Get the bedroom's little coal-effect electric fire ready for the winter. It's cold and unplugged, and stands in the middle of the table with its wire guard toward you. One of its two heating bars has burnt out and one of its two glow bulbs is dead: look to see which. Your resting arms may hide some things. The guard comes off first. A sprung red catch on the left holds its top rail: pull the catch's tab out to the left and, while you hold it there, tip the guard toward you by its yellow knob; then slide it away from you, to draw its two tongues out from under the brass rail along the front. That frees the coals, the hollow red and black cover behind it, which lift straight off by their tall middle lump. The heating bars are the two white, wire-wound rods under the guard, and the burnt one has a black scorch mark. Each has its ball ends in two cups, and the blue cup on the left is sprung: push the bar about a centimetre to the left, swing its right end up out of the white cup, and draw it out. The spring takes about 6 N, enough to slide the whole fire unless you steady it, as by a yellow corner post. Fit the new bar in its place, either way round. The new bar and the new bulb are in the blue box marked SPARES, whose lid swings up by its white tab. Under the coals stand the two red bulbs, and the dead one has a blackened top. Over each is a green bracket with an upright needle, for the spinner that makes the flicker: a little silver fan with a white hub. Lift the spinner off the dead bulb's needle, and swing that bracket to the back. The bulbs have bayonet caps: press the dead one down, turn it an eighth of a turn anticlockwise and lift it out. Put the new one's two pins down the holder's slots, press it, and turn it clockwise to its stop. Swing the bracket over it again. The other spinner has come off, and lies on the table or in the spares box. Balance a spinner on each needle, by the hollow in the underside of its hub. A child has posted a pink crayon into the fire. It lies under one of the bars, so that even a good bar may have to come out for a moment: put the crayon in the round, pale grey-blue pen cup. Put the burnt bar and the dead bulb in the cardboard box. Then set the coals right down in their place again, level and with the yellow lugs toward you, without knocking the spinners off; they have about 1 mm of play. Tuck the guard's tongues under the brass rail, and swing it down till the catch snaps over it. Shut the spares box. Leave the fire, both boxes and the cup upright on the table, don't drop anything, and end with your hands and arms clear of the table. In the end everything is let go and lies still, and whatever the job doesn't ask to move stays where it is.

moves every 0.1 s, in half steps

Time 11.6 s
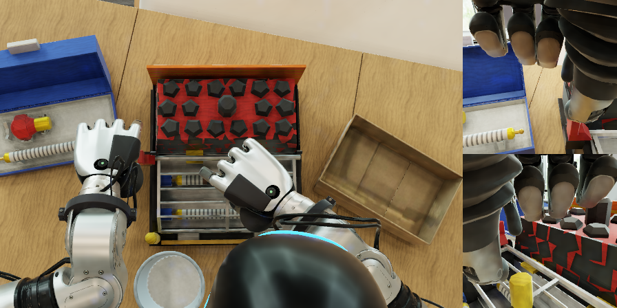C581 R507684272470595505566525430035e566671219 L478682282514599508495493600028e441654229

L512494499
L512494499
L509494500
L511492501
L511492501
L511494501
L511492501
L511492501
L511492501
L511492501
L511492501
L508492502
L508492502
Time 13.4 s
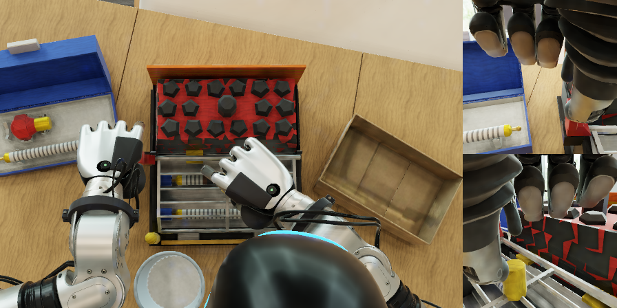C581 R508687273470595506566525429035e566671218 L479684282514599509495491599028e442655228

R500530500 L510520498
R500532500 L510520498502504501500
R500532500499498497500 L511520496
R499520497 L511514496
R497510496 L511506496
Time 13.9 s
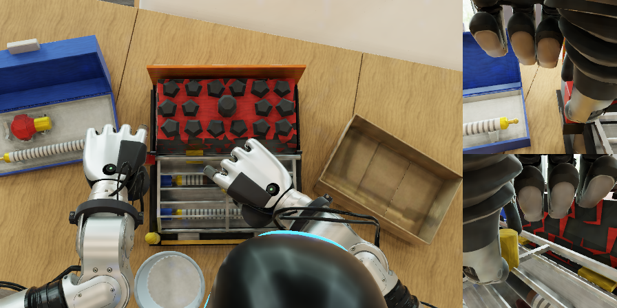C581 R509693273471596506567524429035e566671218 L479688282513599510496490599028e443656226

R495504496500500500467 L508500497501502498469
R495504496499500502467 L508500497501502498469
R497502496499500502487 L507498499502502496487
R495502496499498502487 L507498499501502498487
R497502496499498502487 L507498499501502498487
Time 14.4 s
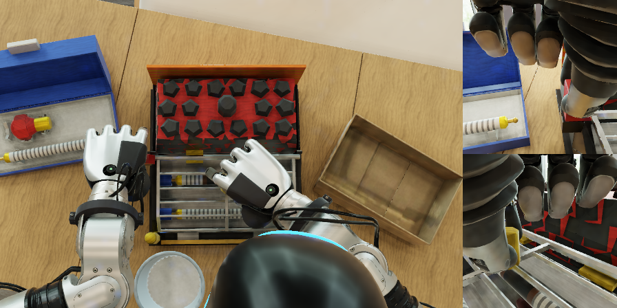C581 R509693273471596506567525429017e566671217 L479688282514599510496490599017e443656226

R497502496 L507498499
R497502496 L507498499
R497502496 L507498499
R497502496 L507498499
R497502496 L507498499
L507498499
L507498499
L507498499
L505498498
L505498498
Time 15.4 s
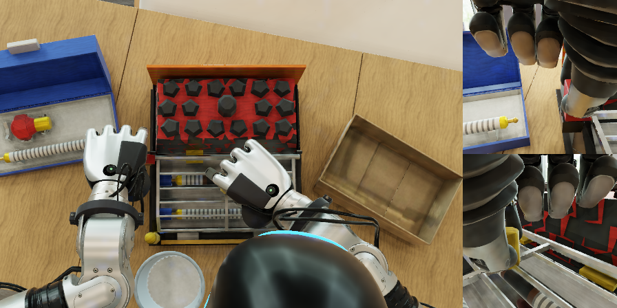C581 R509693273471595506567525430017e566671217 L479688282513599511496490599017e443656226

L505498498
L505498498
L505498498
L499500497
L492502498
L486502497500500500490
L480504499
L483504498
L487504500
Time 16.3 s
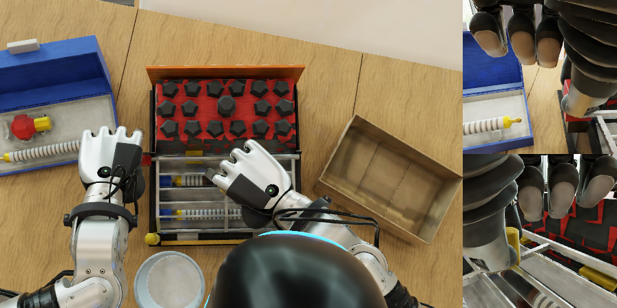C581 R509693273471595506567525430017e566671217 L478688282514598511497489599017e442655224

L489504499
L489504499
R499496493507500499490 L489504499
R499490488515500501490 L489504499
R501486485522500500490 L489504499
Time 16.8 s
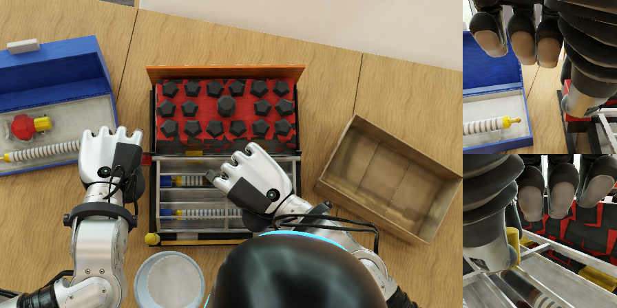C581 R509692272470595511566529430017e566671215 L478688282515598511497489599017e442655224

R498484481525498499490 L489504499
R500486482525498499490 L491502500
R500486482525498499490 L492502498
R499490488516498499490 L505502498
R498494495508498497490 L521500499497502501490
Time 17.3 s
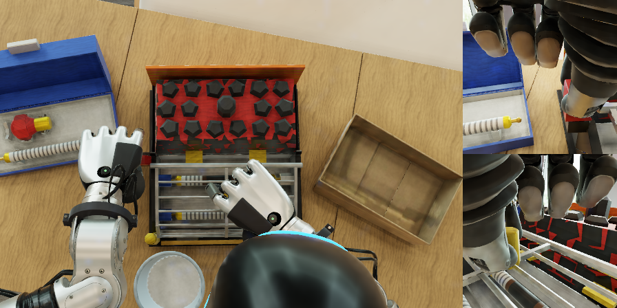C581 R509689269470592525565539435017e567671210 L479688282514598511497489599017e442655225

R498498504 L518500500497502501514
R498498508 L507502499
R499498511 L507500499499502497518
R500498513 L504498502501500498510
R501498516 L488488501501500498506
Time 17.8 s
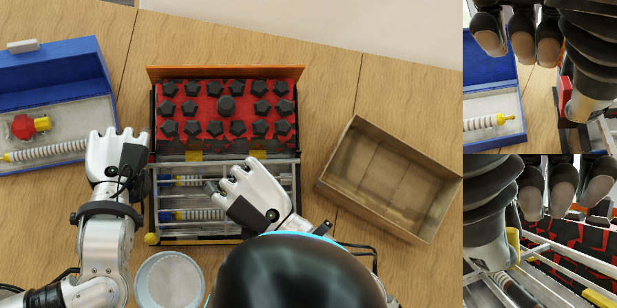C581 R508690270470592524567538436017e567671211 L480689281514599509498491600029e443655226

R500498518 L475474501
R502488514 L466466501
R504478511 L465462503
R504468506 L465462503
R503460508 L464460505
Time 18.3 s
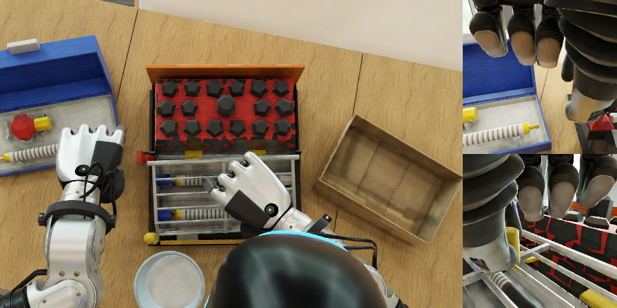C581 R508689271471593522568536436017e567671213 L472683281514599509498491600030e436650224

R503466508506502501490 L478472505
R501470512507502503490 L491484505
R502478510508502502490 L500492504
R501484507506500501490 L497494505
R501484507506500501490 L497494505
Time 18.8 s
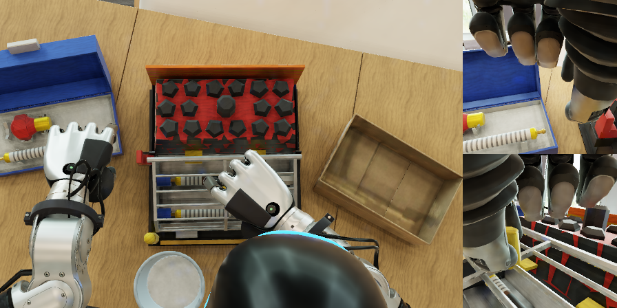C581 R508686271471593522567536435017e567671213 L471680281515599509498492600030e434648223

R501486507506500501490 L497496505
R501486507506500501490 L498496504
R501484507506500501490 L498496504
R503486508506500501490 L498496504
R501486507506500501490 L498496504
R501486507506500501490 L498496504
R503486508506502501490 L498496504
R503486508506500501490 L498496504
R502448505506500501490 L498496504
R503412504506500501490 L498496504
R525396508503504493490 L498496504
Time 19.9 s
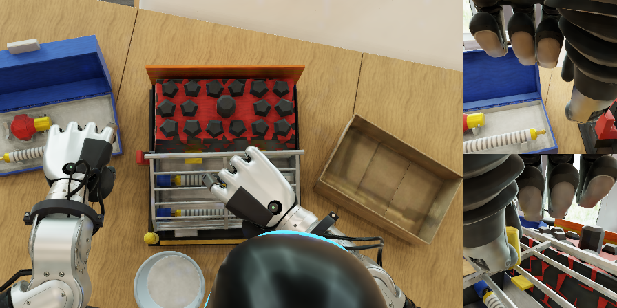C581 R508678271471593523568537436017e568669215 L471680281515598509498491600030e434648224

R549404513501508485490 L498496504
R582432513495514478490 L526472519505520503500
R600452513489518477490 L556448536511540505500
R599478497480522490490 L581438544511554505506
R587488485476522504490 L587444540506556505506
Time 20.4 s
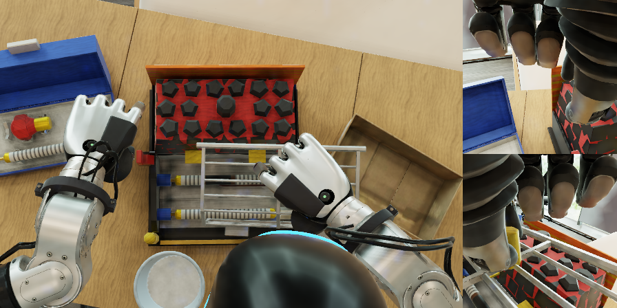C581 R524669272486598517566522428017e576660217 L478673287515598512517485597031e433646231

R575500470473526518490 L593460536501556507505
R570496470476526526490 L597474534498554508500
R567498463476528531490 L607496527492554507500
R567500463476528531490 L613512524488556510500
R567508457474528530490 L590528517487544509500
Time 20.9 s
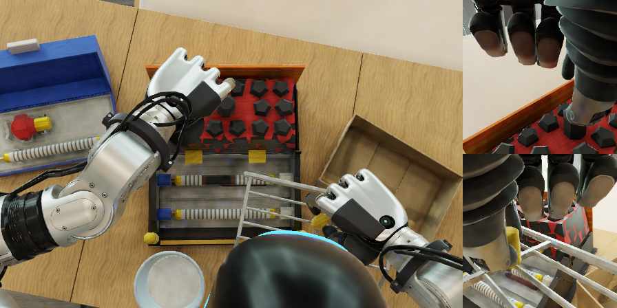C581 R539676260464593490546508411017e576659198 L504666294514599506560487579034e442643250

R567514454471528528490 L562534514488532507500
R569518449472528526490 L526538510492514503500
R572520448473528523490 L508536511496506500500
R580522445477528515490 L501520507
R587524444480528510490 L501506507
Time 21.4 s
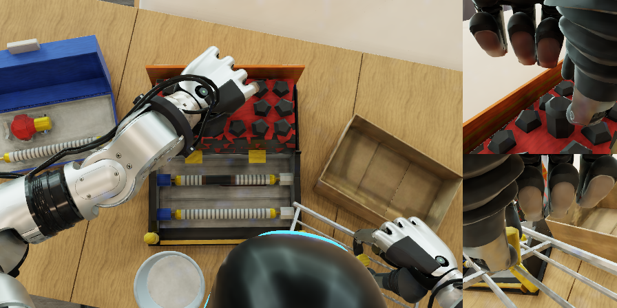C581 R553683246444580479525492404017e570659185 L509674296511599500568492573034e446643254

R599526442484530497490 L505496504
R611526441489530486490 L505494504
R604536446494526481490 L505494504
R592546453496522480490 L505494504
R559566471496512485490 L505494504
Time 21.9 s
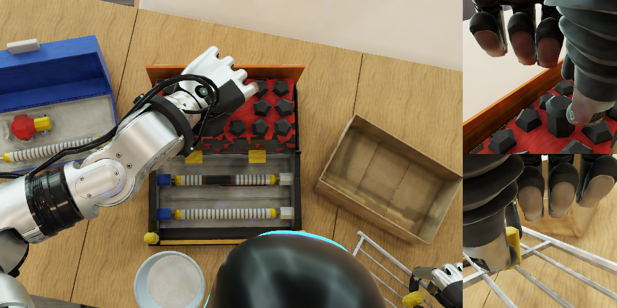C581 R572692235446582483505483402017e567659181 L509674296511599500568492573034e446643254

R534578485498506490490 L505494504
R512566493 L505494504
R505552489 L503494504
R505530494 L503494504
R505520498 L501494503
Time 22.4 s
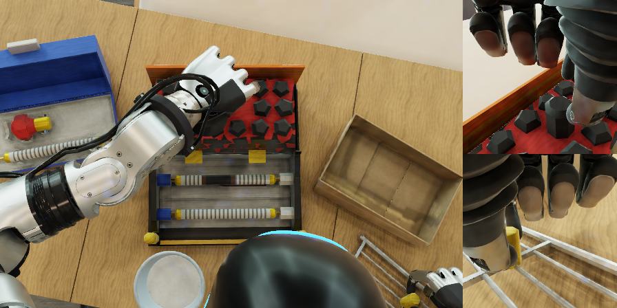C581 R574704234448584483503482402017e566664185 L509674296512599500568492573034e447643254

R505508498 L501494503
R505504498 L501494503
R506504496497502496520 L501494503
R505502498497502496520 L501496503
R505502498497500496513 L501496503
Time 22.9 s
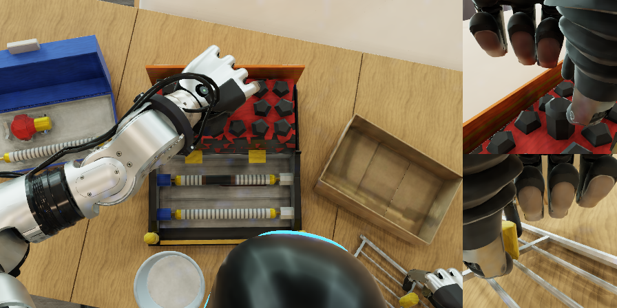C581 R574705233448584483503482402028e566664185 L509674296512599500568492573034e447643254

R506496501 L501496503
R506496501 L501496503
R506496501 L501496503
R506496501
R506496501
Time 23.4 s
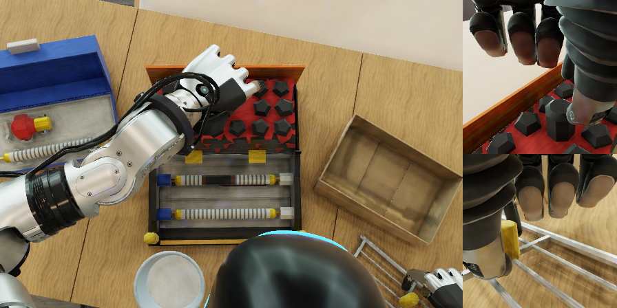C581 R574705233448584483503482402029e566664185 L509674296512599500568492573034e447643254

R506496501
R508496502
R506496501
R506496501
R506496501
R506496501
R506496501
R504496500
R504496500
R504496500
R506498501
R506498501
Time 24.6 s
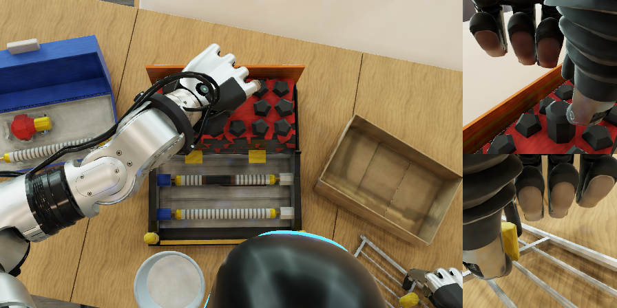C581 R575705233448584483503482402029e566664185 L509673296512599500568491573035e447643254

R504498500
R504498500
R504498500
R506478501 L497512501
R506460501 L496526505502500501500
R500438513504498502500 L493536505
